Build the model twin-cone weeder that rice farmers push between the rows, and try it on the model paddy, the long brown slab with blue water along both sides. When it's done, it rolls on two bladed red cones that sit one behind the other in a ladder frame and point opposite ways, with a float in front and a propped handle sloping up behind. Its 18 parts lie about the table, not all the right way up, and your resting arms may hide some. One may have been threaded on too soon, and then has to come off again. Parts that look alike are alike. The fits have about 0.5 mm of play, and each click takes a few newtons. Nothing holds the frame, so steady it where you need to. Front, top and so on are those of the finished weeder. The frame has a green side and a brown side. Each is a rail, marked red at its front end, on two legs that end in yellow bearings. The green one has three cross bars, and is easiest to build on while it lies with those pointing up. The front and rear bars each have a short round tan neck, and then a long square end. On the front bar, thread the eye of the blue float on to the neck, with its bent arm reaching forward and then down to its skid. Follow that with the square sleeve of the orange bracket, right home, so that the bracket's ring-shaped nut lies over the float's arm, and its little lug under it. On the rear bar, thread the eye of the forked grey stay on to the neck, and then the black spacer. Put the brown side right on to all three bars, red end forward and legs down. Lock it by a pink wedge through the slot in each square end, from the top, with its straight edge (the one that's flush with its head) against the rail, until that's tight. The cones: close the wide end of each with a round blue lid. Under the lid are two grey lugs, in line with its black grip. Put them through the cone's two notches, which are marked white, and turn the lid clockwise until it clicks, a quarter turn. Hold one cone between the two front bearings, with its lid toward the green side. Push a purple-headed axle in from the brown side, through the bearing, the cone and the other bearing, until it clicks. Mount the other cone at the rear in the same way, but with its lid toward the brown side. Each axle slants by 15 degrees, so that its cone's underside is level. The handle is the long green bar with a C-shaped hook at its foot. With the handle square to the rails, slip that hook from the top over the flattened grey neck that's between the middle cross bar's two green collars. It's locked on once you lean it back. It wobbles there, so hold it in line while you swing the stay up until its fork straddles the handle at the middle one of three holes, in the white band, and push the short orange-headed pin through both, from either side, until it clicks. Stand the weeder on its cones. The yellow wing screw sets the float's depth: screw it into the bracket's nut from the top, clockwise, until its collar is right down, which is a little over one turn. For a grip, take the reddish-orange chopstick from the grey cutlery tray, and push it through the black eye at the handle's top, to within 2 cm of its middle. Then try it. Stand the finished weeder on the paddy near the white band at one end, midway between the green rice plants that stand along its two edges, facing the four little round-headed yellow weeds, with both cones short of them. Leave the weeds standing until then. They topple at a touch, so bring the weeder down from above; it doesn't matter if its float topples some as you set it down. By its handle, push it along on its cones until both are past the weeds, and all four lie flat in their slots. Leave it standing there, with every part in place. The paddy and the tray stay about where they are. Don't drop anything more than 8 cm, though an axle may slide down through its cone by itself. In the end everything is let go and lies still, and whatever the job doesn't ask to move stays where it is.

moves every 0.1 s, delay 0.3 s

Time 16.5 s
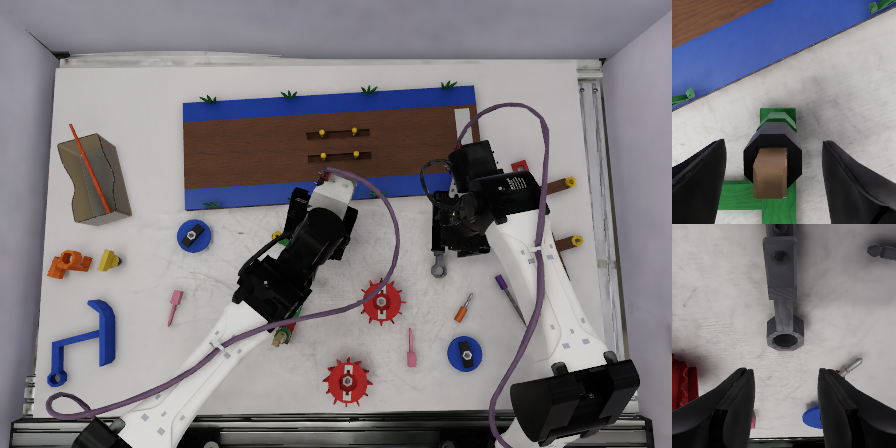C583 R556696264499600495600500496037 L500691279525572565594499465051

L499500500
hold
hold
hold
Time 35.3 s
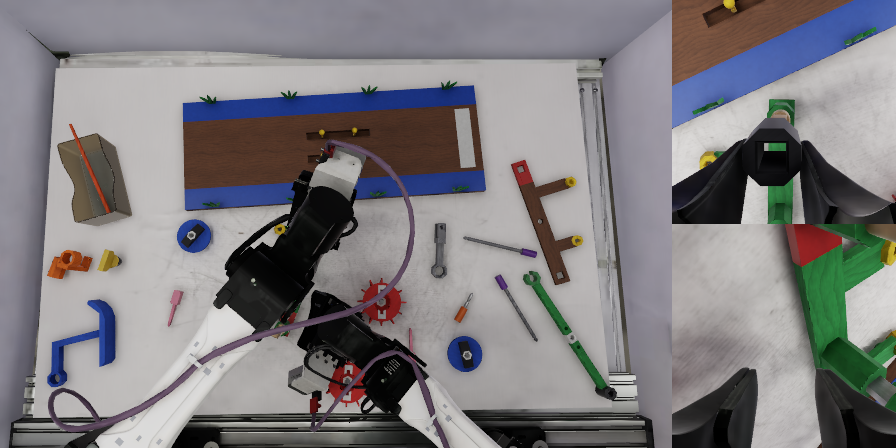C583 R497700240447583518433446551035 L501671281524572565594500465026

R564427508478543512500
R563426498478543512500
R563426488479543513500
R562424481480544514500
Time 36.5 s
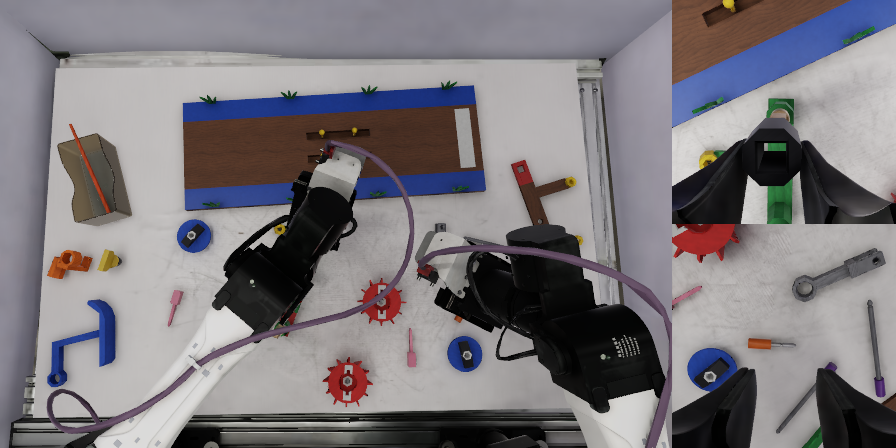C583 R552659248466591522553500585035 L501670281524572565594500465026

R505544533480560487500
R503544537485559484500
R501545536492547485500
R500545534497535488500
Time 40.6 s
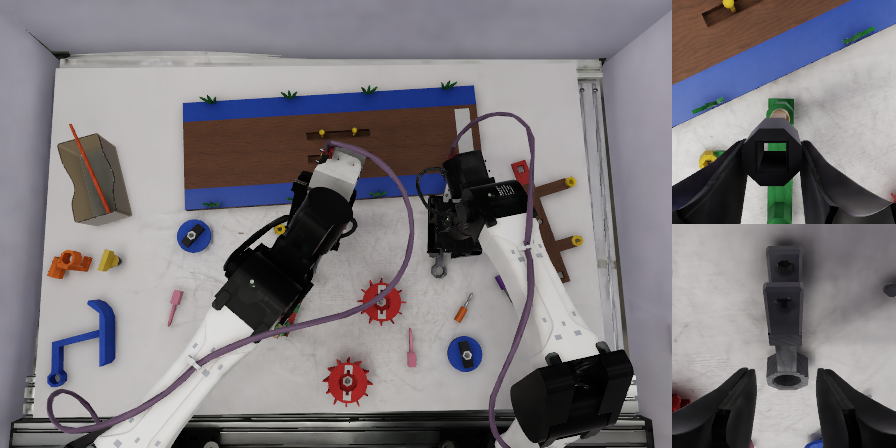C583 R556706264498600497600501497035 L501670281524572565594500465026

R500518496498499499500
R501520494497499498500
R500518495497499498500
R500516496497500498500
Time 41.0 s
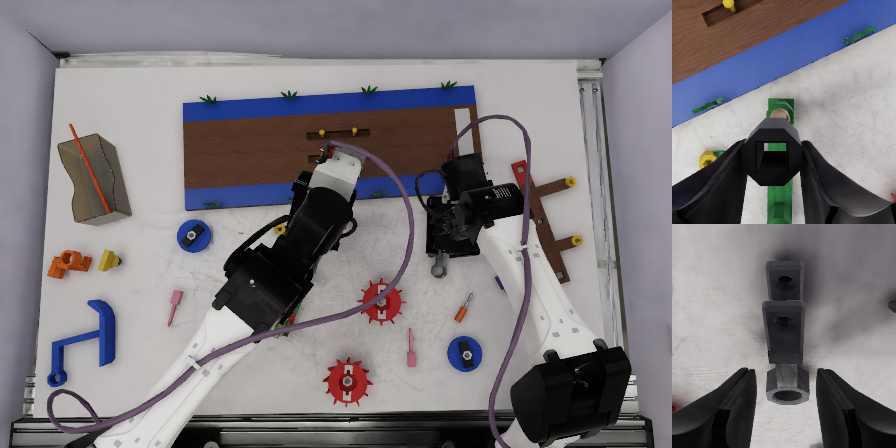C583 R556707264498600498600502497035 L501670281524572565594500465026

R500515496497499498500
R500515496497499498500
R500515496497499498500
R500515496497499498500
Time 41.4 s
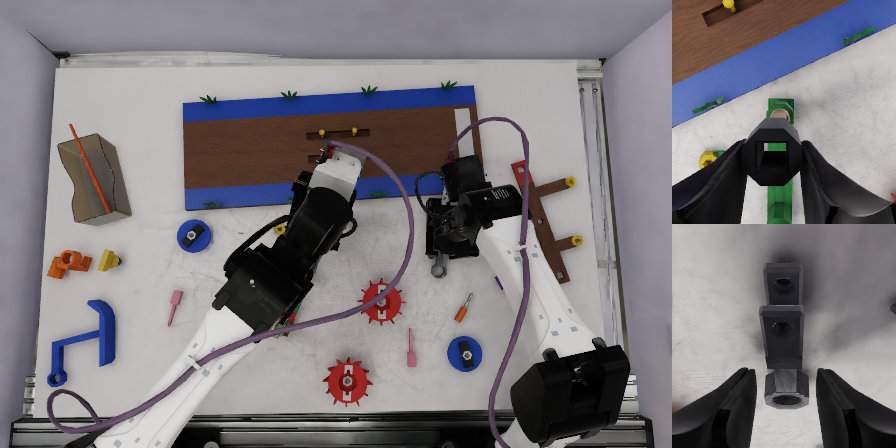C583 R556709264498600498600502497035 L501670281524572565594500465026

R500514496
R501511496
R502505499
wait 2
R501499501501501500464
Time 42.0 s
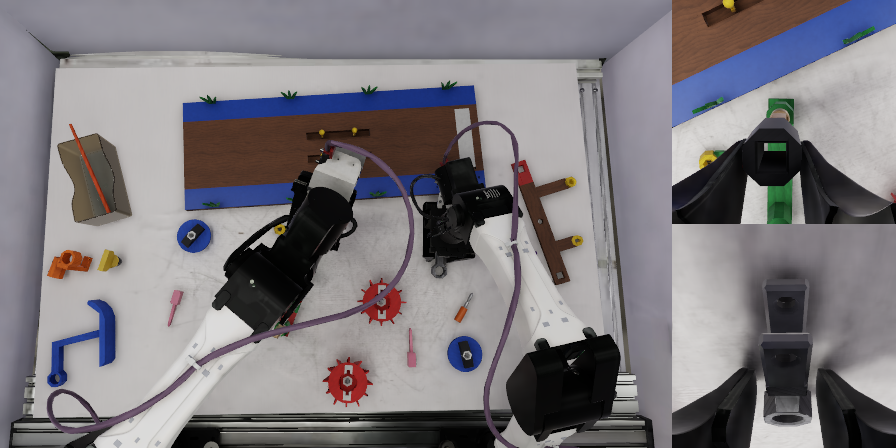C583 R555712262500600494600500498035 L501670281524572565594500465026

R501499501501501500464
R501499501501501500476
R501499500500500501486
R500499500500500501486
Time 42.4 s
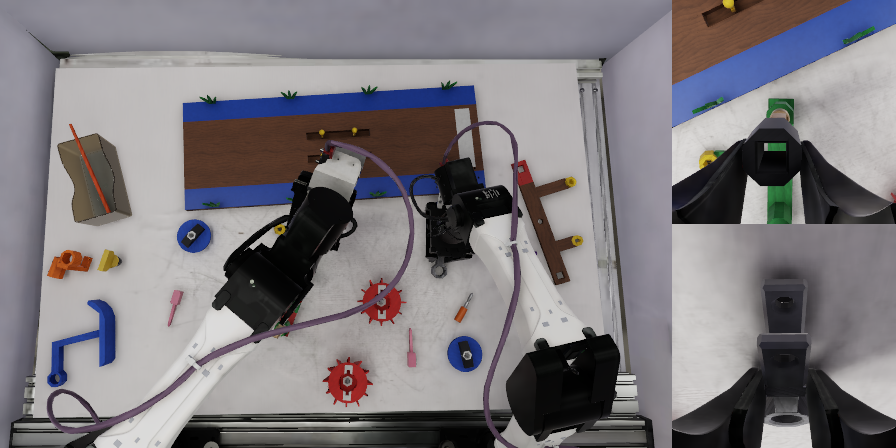C583 R556712262500600494600500498019 L501670281524572565594500465026

R500499500500500501486
R501487497499501500490
R501474493498500500490
R500467497500500500490
R499461502502500501490
R499463507504500501490
R499468507505500501490
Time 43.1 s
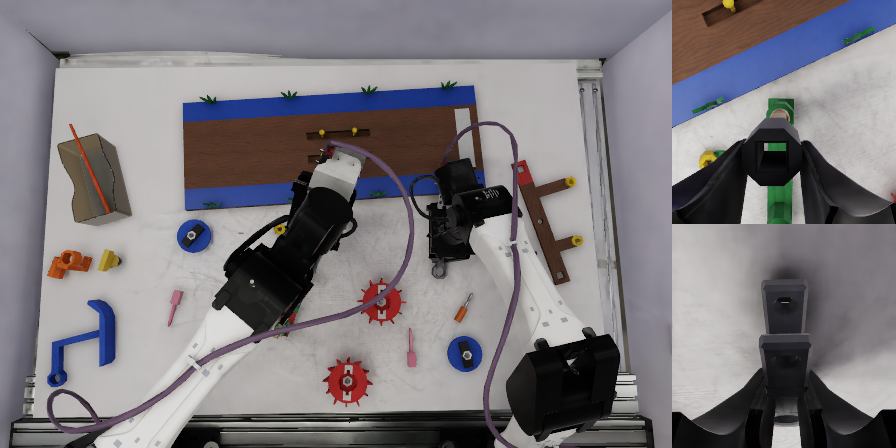C583 R556712261501600493600499498014 L501670281524572565594500465026

R499473504504500501490
R500476502503500501490
R500476503504500501490
R499476504504500501490
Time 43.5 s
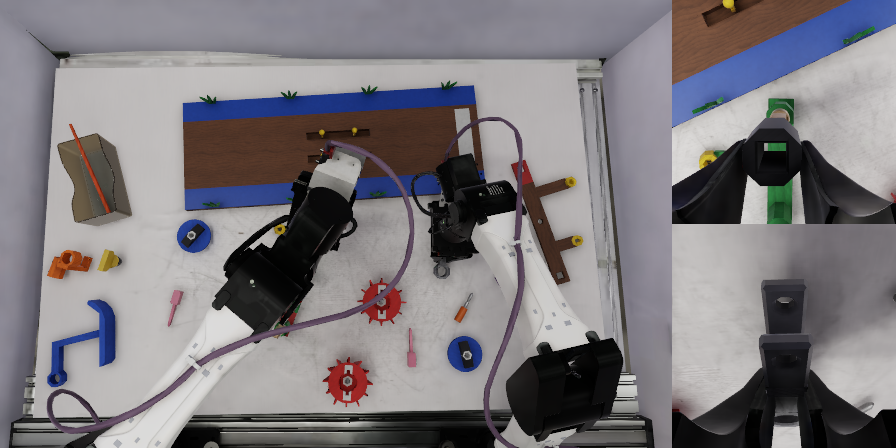C583 R556708261501600492600499498014 L501670281524572565594500465026

R499478505504500501490
R499484504504500501490
R500493501
R500502498
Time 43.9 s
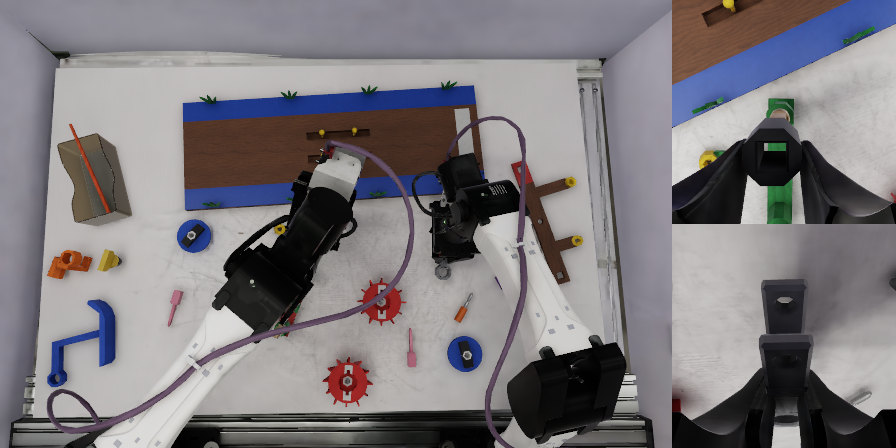C583 R556705262501600493600499498014 L501670281524572565594500465026

R500506498
R500506498
R500506498
R500506498
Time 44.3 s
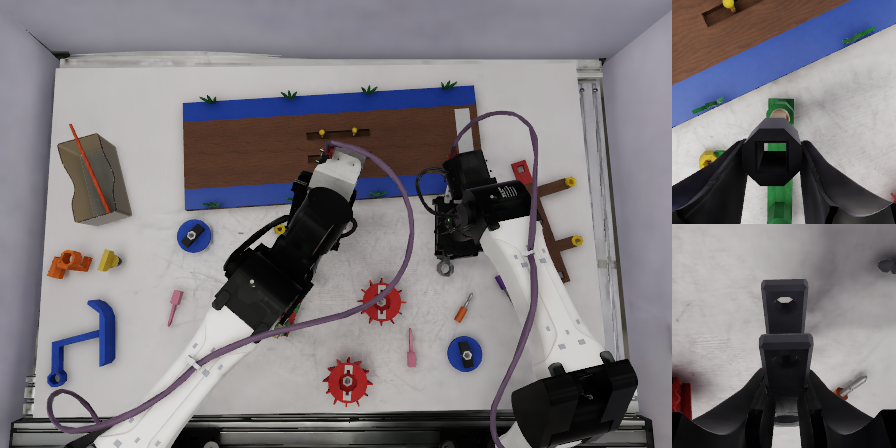C583 R556701263500600497600500498014 L501670281524572565594500465026

R500506498
R500506498
R500506498
R499505499
R499504500
R499503501
R500503502
R500503501
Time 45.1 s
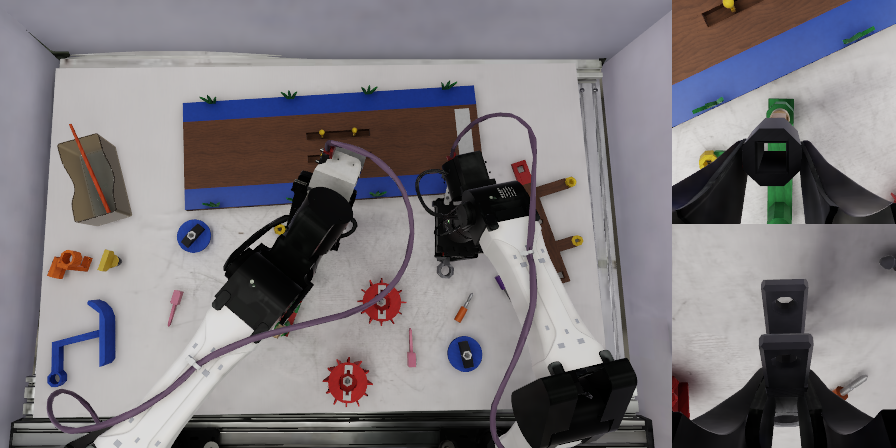C583 R556701262500600496600500498014 L501670281524572565594500465026

R500503501
R500503500
R500502500
hold
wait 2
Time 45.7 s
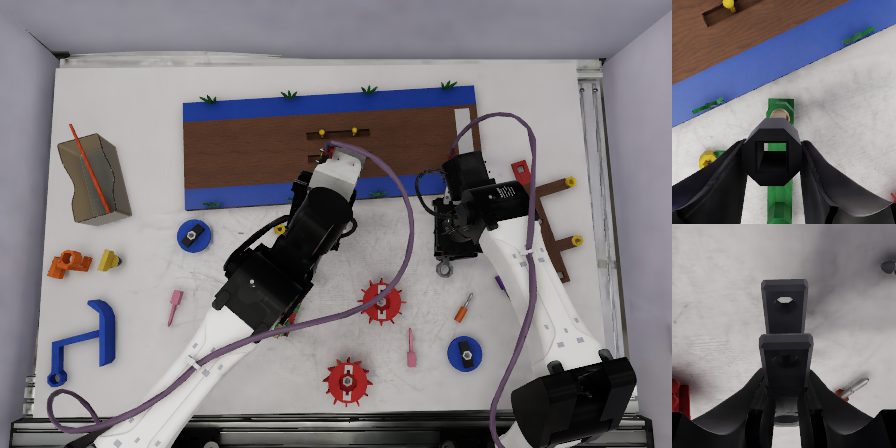C583 R556702262500600496600500498014 L501670281524572565594500465026

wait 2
R500496499498515504490
R499493499497530508490
R500489498496540511490
R504486498495544511490
R505482498495545511490
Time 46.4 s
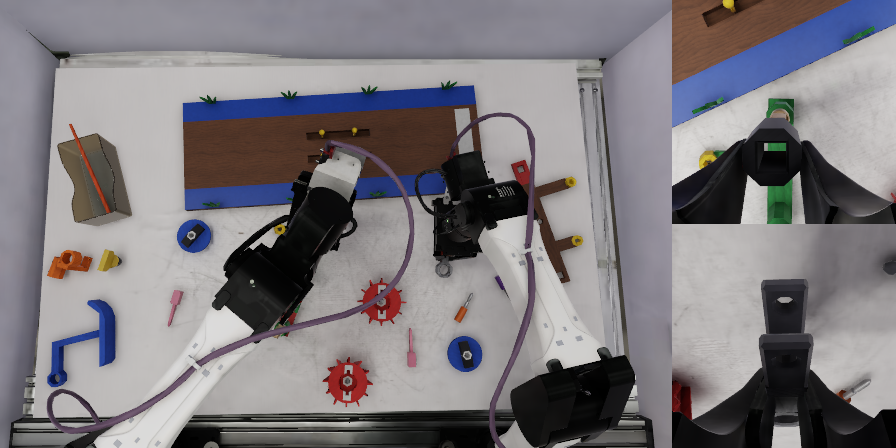C583 R555702262497600495600502491014 L501670281525572565594500465026

R503477499495544511490
R502472501496545511490
R504467503496547511490
R504468503497548509490
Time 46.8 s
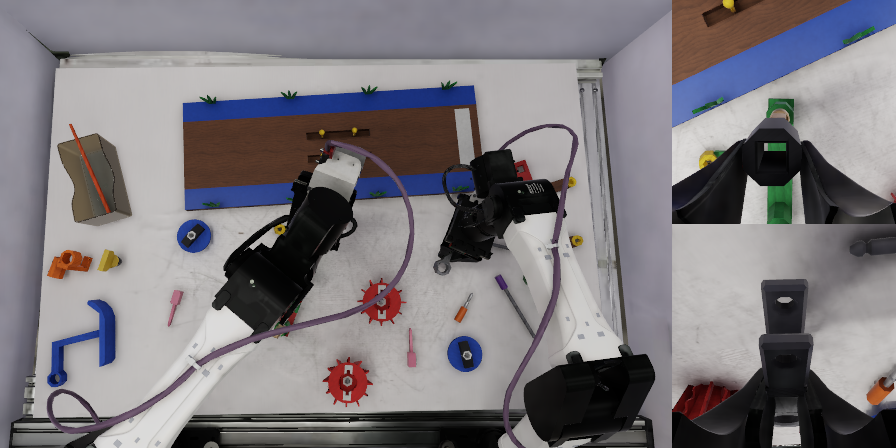C583 R558703262486599491587508451014 L501670281525572565594500465026

R503471503497548507490
R497481499497545502490
R491489499498542498490
R485501494499538492490
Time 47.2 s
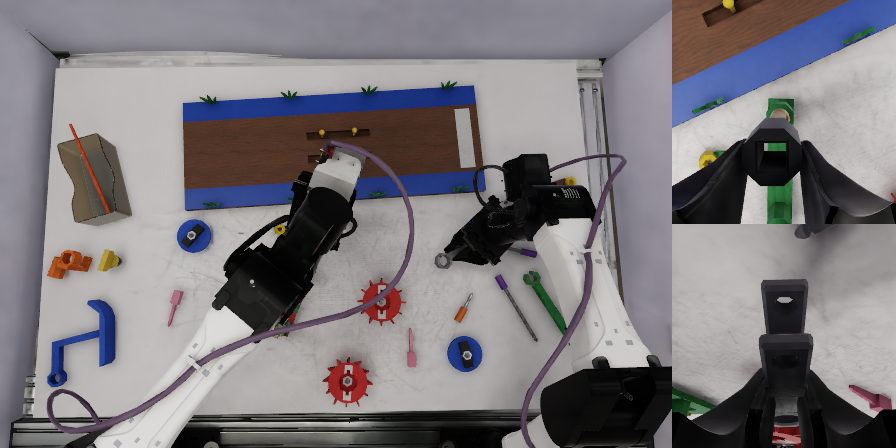C583 R560699262476597493557508418014 L501670281525572565594500465026

R482510491500537486490
R476517483502530484490
R475520478505525483490
R486519483505518487490
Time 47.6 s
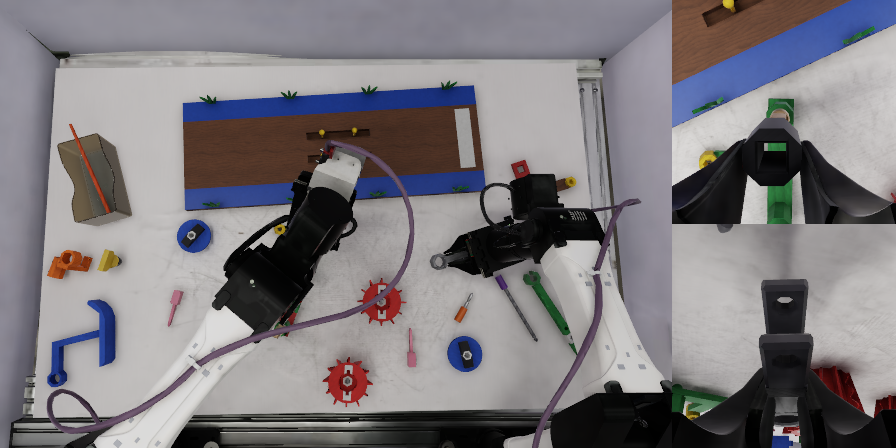C583 R557702257478597494524499403014 L501670281525572565594500465026

R496517492505513490490
R503507506506509494490
R506501509506506496490
R505497508505504497490
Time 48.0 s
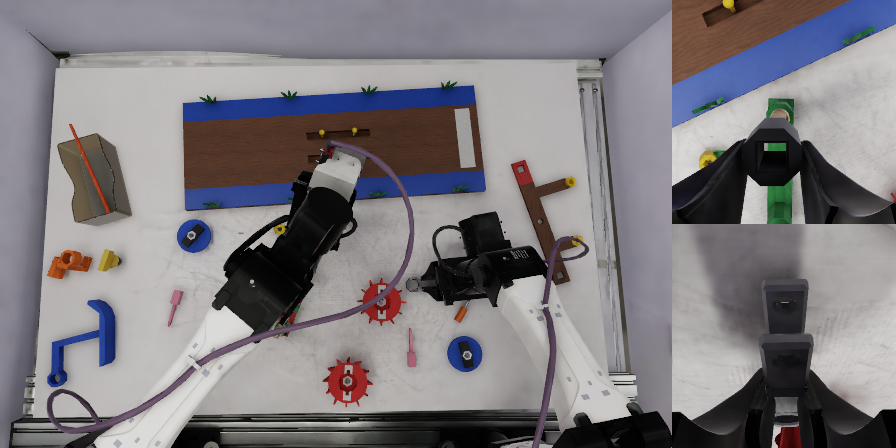C583 R548711246490599492509493401014 L501670281525572565594500465026

R506497507505503496490
R505497506505502496490
R505497506505502496490
R506497506505502497490
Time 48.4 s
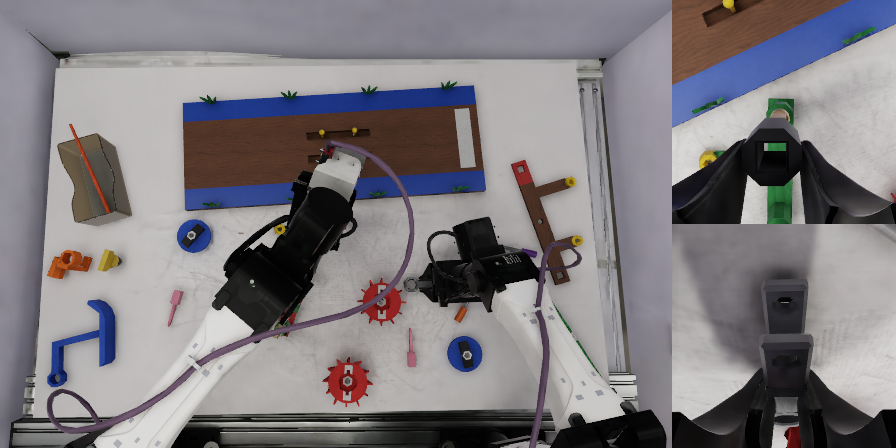C583 R549712246491599493505494400014 L501670281525572565594500465026

R506497506505502497490
R506497506504501497490
R505497505503500497490
R503497503
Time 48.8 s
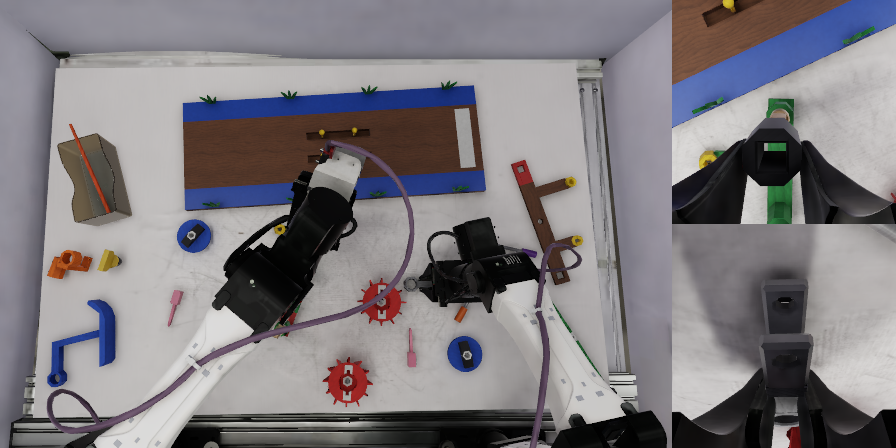C583 R549712246491599495504495400014 L501670281525572565594500465026

R501496501
R499496500
R498496499
R498496499
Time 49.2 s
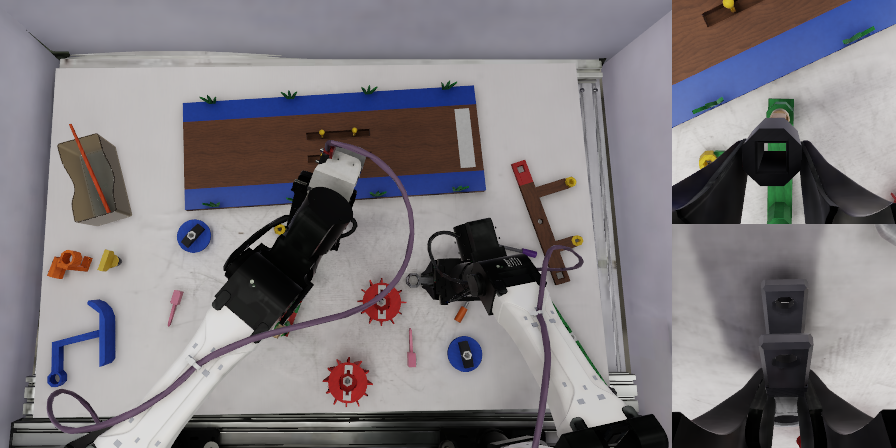C583 R550712248494600499503499400014 L501670281525572565594500465026

R498497499
R498497499
R498497499
R498497499
R498497500
R498498501
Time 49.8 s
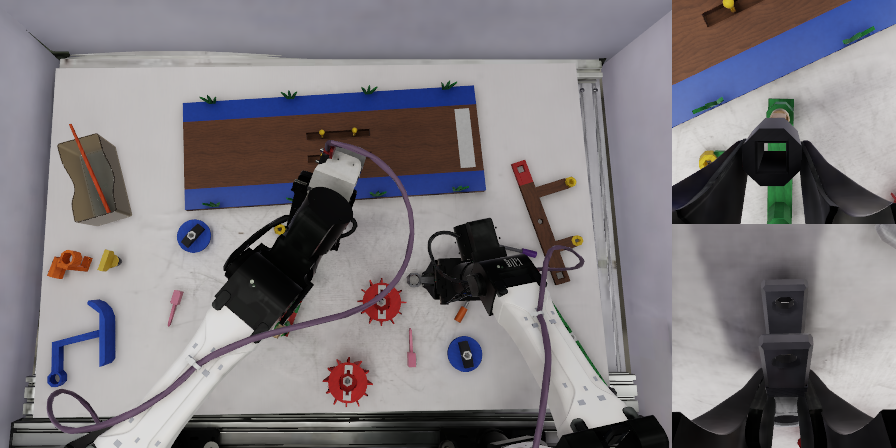C583 R550712248495600498503499400014 L501670281525572565594500465026

R498498501
R498499500
hold
hold
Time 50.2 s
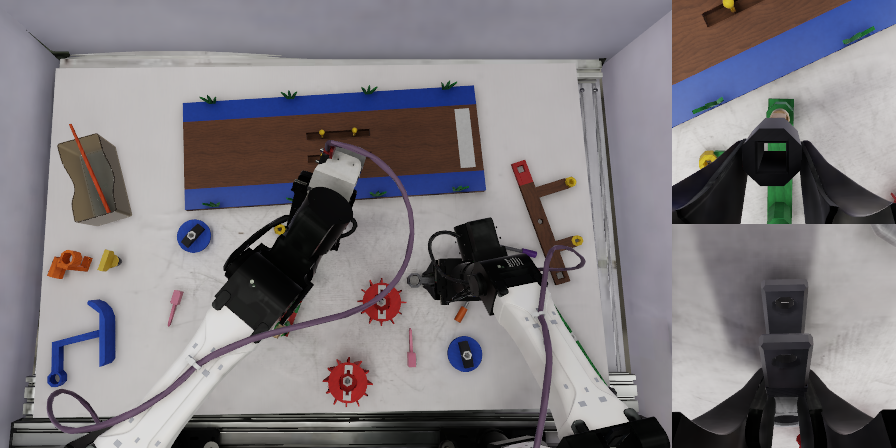C583 R550711248494600498503498400014 L501670281525572565594500465026

R500503500
R500506500
R500507500
R500507500
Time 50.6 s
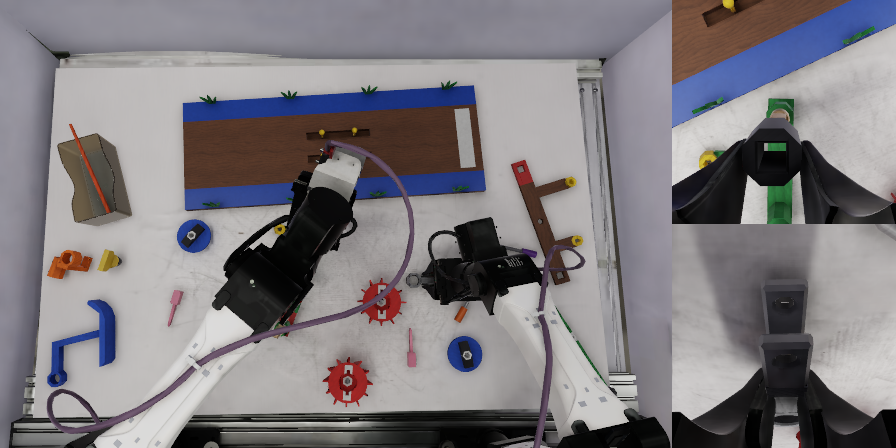C583 R550711248493600498503498400014 L501670281525572565594500465026

R500507500
R500507500
R500507499
R500507499
R501507497
R501506496
R501505496
R501504497
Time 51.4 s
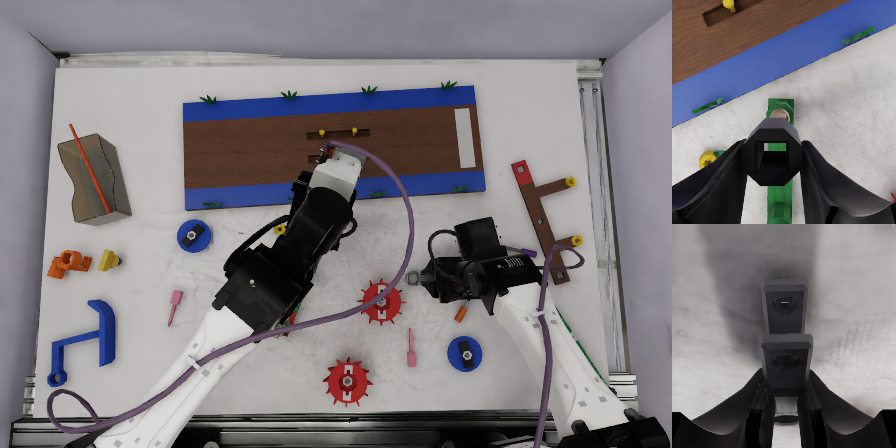C583 R550711249493600500503500400014 L501670281525572565594500465026

R501503498
R501503498
R500503498
R500503498
R500502498
R500500500500500500490
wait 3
R500500500500500500514
R500500500500500500514
R500500500500500500513
hold
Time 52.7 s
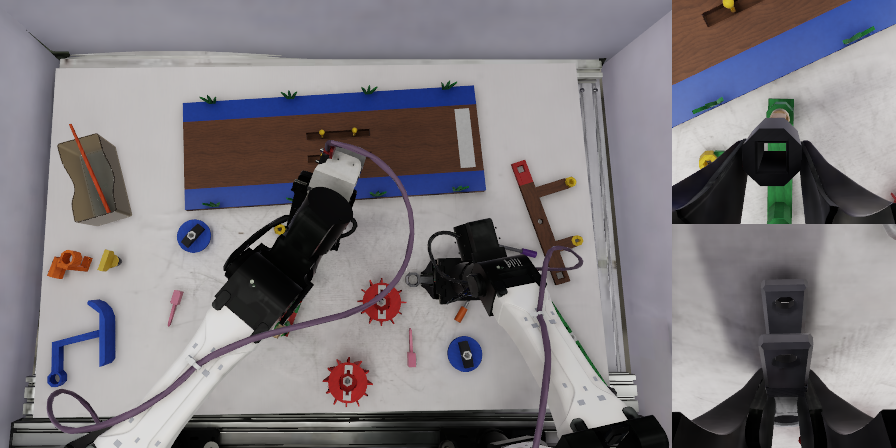C583 R550712248493600499503499400014 L501670281525572565594500465026

hold
hold
hold
hold
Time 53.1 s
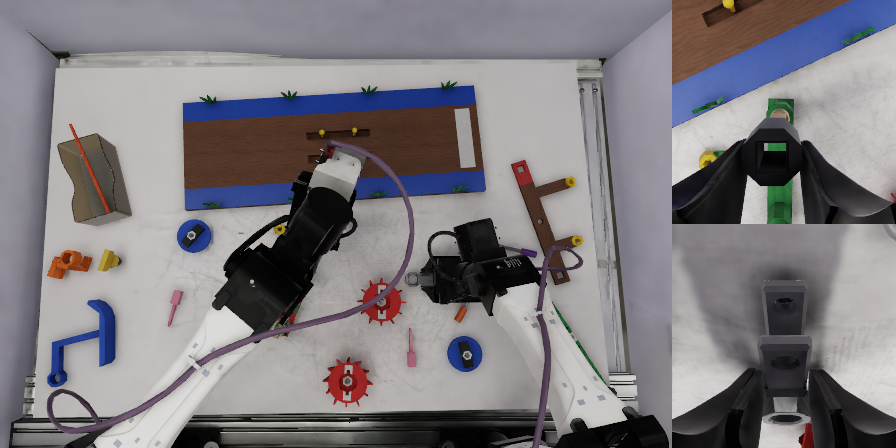C583 R550712248493600499503499400027 L501670281525572565594500465026

hold
R495484495498499500500
R490468491496499500500
R496455491499482502500
R502444494504466506500
R523443494510449510500
R541444492514438512500
R558448490517434511500
R562451488521432509500
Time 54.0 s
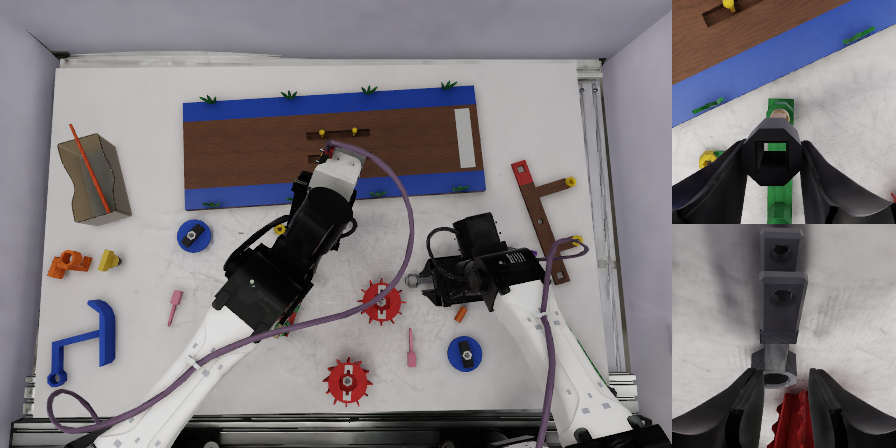C583 R549703247491599496525498403027 L501670281525572565594500465026

R562453486524430507506
R563453485527429505506
R565454488531430502506
R566455490534431499500
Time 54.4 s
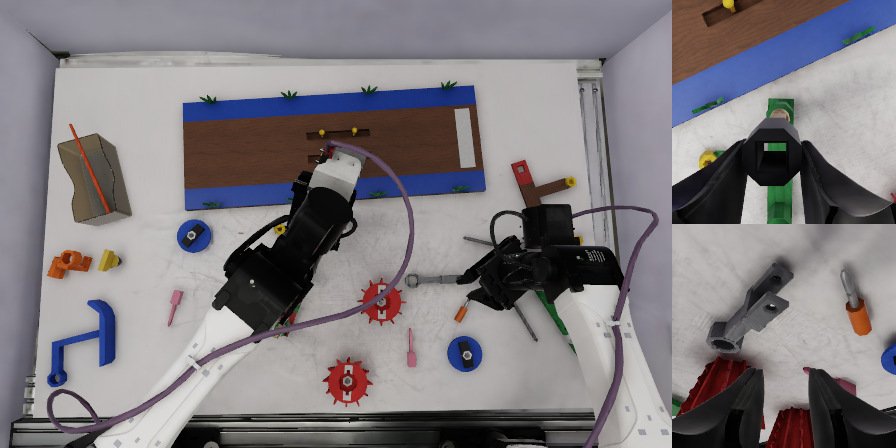C583 R569694245482598500571513430028 L501670281525572565594500465026

R554462494534433497500
R541467499533434495500
R512480511531433495500
R490491521529433495500
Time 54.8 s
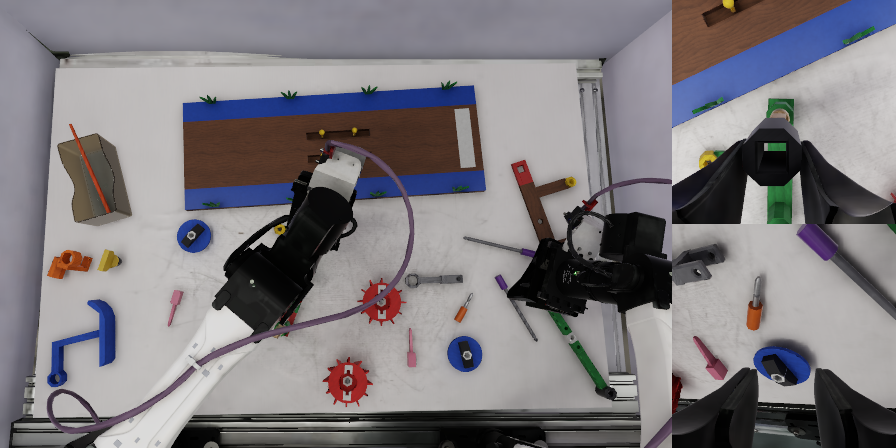C583 R590686243475596510595526483033 L501670281525572565594500465026

R465501528527433496500
R447510531525433498500
R436516528523434500500
R432518526523435501500
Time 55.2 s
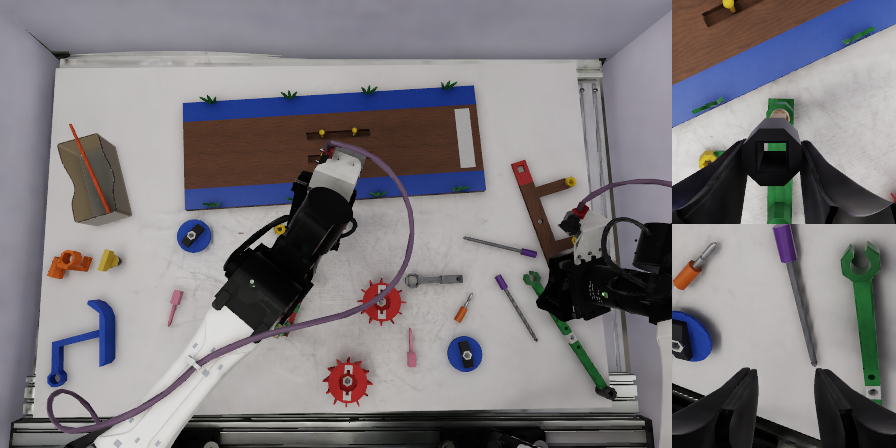C583 R593684244471595514590522537033 L501670281525572565594500465026

R434519520521440503500
R435520514519444504500
R446516508514456505500
R455513504510466505500
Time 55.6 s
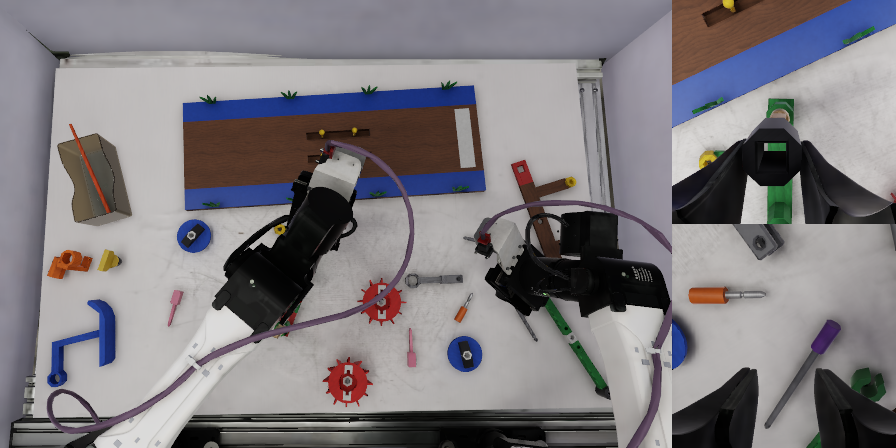C583 R574691249464593507548512587033 L501670281525572565594500465026

R472506504507480505500
R483501504505489505500
R490498504504495504500
R492497504503497504500
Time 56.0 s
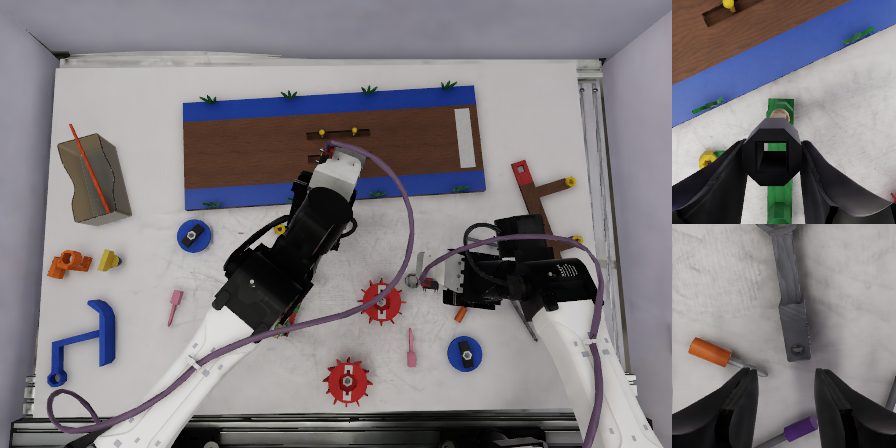C583 R558697249461592499504502600033 L501670281525572565594500465026

R492497503502498504500
R492497502502498504500
R493497502501498504500
R494497501501499503500
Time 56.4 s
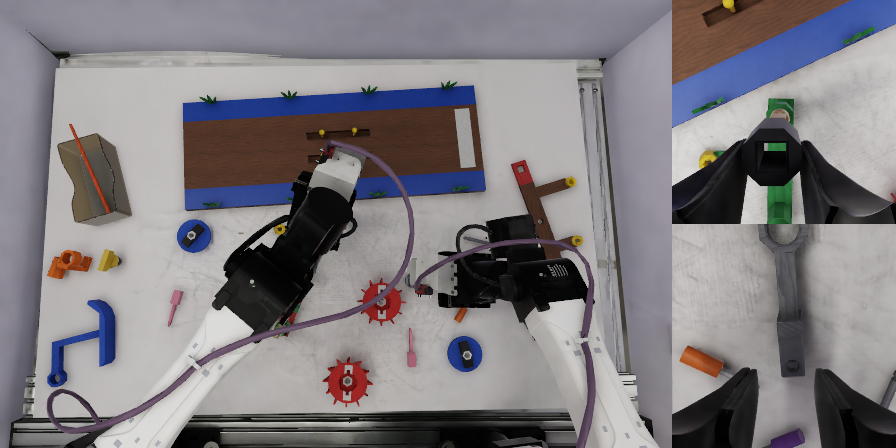C583 R557697250461592500500500600033 L501670281525572565594500465026

R496498501
R497498501
R499499501
hold
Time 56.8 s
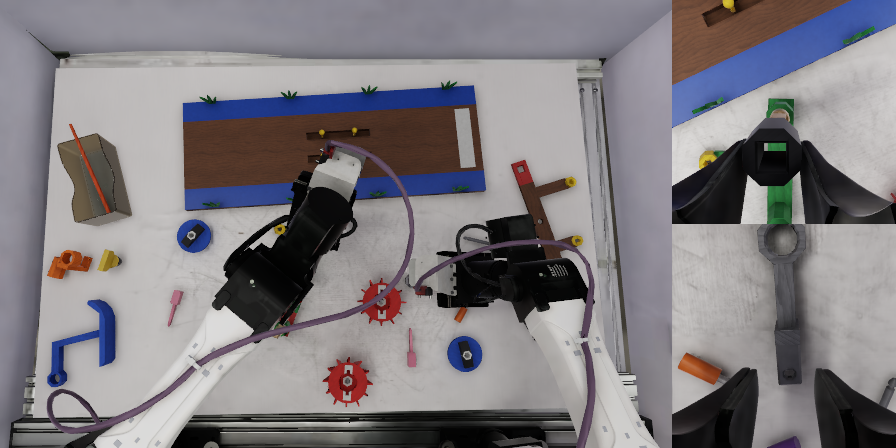C583 R556697250458591500499500600033 L501670281525572565594500465026

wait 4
R496510504502499500500
R492518507503498500500
R489523507503498500500
R489526504501498500500
R492524502
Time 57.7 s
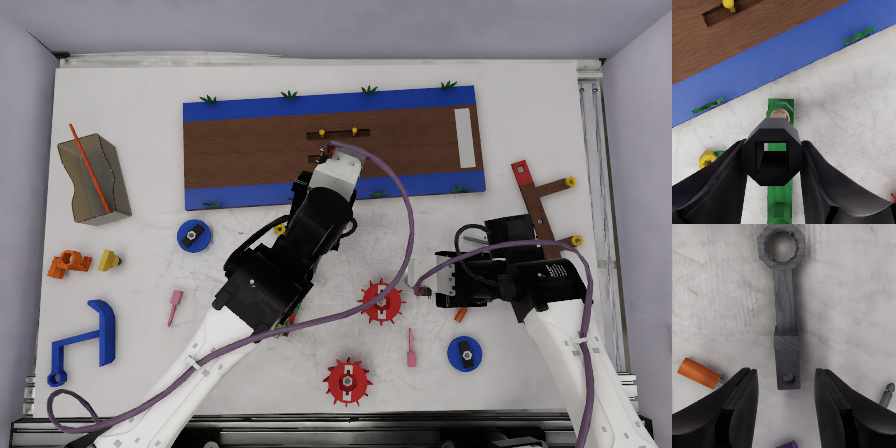C583 R554698251457590501498498600033 L501670281525572565594500465026

R494521500499500499500
R495518499
R496514499
R498513497498501499500
